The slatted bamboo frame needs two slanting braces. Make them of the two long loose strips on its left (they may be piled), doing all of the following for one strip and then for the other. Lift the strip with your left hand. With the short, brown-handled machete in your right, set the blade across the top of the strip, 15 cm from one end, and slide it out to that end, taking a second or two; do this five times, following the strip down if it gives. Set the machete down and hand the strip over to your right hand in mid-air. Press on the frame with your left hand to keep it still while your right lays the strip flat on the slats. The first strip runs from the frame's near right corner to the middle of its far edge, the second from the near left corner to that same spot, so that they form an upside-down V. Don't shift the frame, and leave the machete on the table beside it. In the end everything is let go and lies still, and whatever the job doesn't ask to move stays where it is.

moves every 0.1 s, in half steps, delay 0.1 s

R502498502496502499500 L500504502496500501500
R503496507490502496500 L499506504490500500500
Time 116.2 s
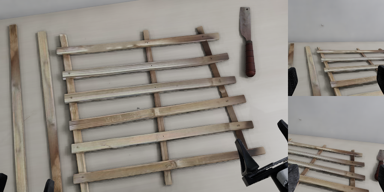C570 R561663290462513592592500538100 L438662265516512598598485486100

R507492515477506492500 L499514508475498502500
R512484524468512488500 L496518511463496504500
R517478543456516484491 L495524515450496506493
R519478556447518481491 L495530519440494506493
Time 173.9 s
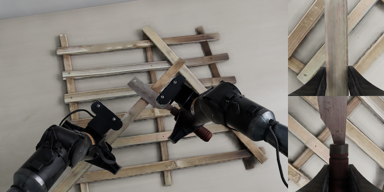C570 R524692305481597515565501576023 L472690287516597517575499434027

R505500507
R505498507
R505498505
R505496505
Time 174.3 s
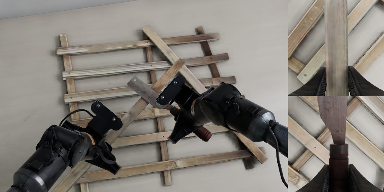C570 R524692305480597516565501576023 L472690287516597517575499434027

R505496505
R505496505
R503498505
R503498505
R503496505
R503498505
R502498502
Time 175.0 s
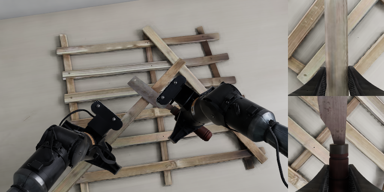C570 R524692305481597516565500576023 L472690287516597517575499434027

hold
hold
R507502509
R513506517
R525508533
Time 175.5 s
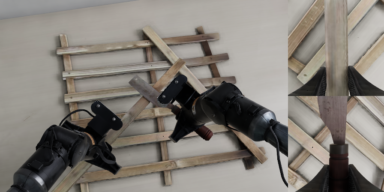C570 R525692306481597517566500575023 L472690287516597517575499434027

R533510542
R541512554
R542512560
R542512564
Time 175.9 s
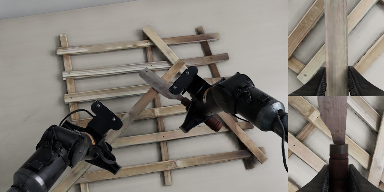C570 R532693313482597517566499575023 L472690287516597517575499434027

R542510564
R542510562500496502490
R542510560
R541508558
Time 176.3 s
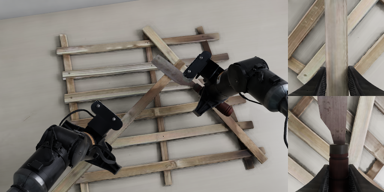C570 R541695324482597518566499575023 L472690287516597517575499434027

R541508558
R541510556
R541510556
R529496544
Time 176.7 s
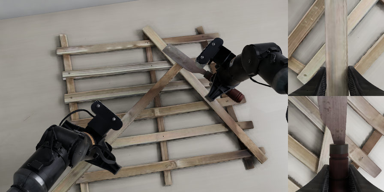C570 R549697333481597518565498576023 L472690287516597517575499434027

R519484532
R482474489
R449470453
R419474415
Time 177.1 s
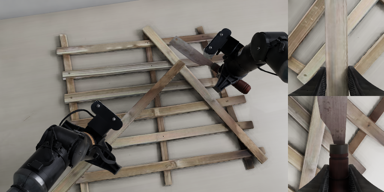C570 R552695337481597518565499576023 L472690287516597517575499434027

R403478392
R396486385
R396490387
R407498403
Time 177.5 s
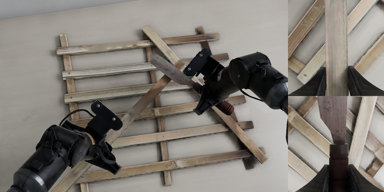C570 R537692319481597515565501576023 L472690287516597517575499434027

R419504417
R446510446
R467512470
R489512496
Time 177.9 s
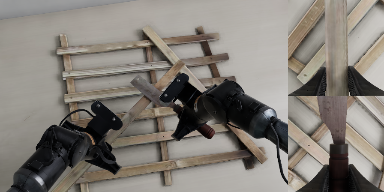C570 R526693306482597516565500576023 L472690287516597517575499434027

R502512511
R518514525
R532516540
R540520552
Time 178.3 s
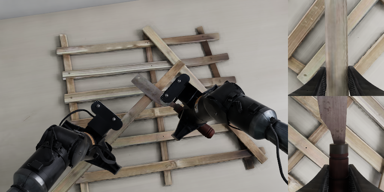C570 R527694308481597518565499576023 L472690287516597517575499434027

R543520556
R543518558
R542516560
R542516562
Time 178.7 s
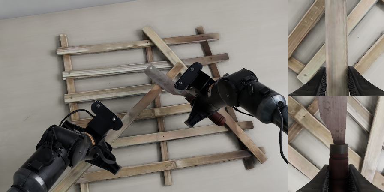C570 R536697317482597518565499576023 L472690287516597517575499434027

R542514562
R542514562
R542514560
R541514558
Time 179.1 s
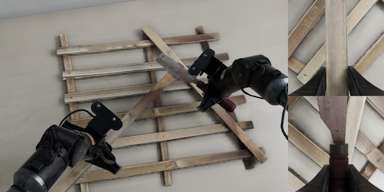C570 R544700327481597518565498576023 L472690287516597517575499434027

R539514555
R531502544498500502490
R522490534
R530490538498518502490
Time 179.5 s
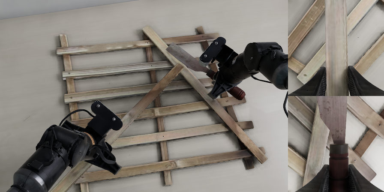C570 R551701336482597518566498575023 L472690287516597517575499434027

R542496548497534504490
R559506561497552504490
R569514569498562502490
R573516571498568502490 L519506505502490498490
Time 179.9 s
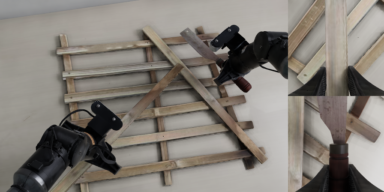C570 R559701344484596521579500561023 L472690287516597517575499434027

R575516574498570502490 L538512513505482497490
R576516576500570502490 L571520522507468495490
R576516576500570502490 L592528530509460493490
R570522567500564500490 L606532533512454492490
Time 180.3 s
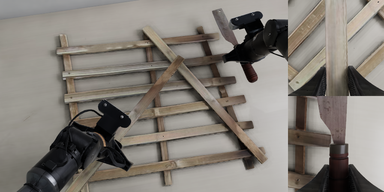C570 R572704356494597525597500526023 L479692289516596521582499443027

R561526557498558500490 L610534535514450490490
R542538540498540500490 L596530531514454492490
R528546527498528502490 L582526528511460494490
R514550515498514502490 L548518518507476497490
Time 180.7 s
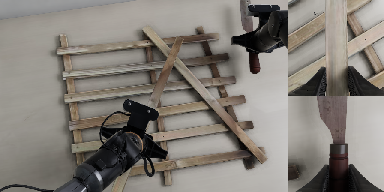C570 R581709364502597525600499495023 L496697294513594532594499465027

R506550513 L523510510502488498490
R500534512 L504506503
R498524512 L500504500
R499514508 L500504500
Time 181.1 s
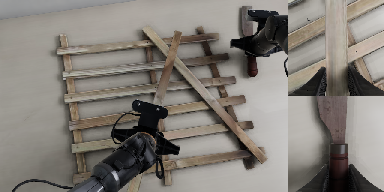C570 R582716365503597524600500491023 L501699295512593535596499472027

R499508504 L500504500
R500506502 L498504500
R500506502
R500504502
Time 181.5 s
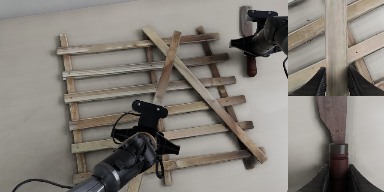C570 R582717365503597524600500491023 L501699295511593535596499472027

R500504502
R500504502
R500504502
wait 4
R500502500500500500524
R500502502500500500524
R500502500500500500518
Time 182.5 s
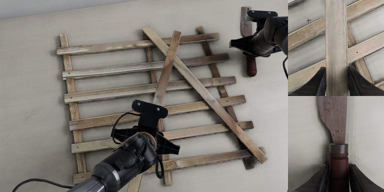C570 R582717366503597525600500491036 L501699295511593535596499472027

hold
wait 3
R498490498
R498480498
R498442498
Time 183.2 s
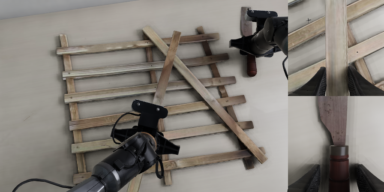C570 R582717366503597525600500491046 L501699295511593535596499472027

R498404498
R474386487504502499500
R445390476506504499500
R406420455506508499506
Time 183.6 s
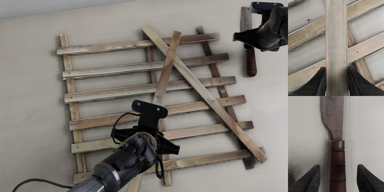C570 R582705365503597525599499490046 L501699295511593535596499472027

R377450436504510501506
R363468424502512500500
R363470426504514501500
R366468430506516501500
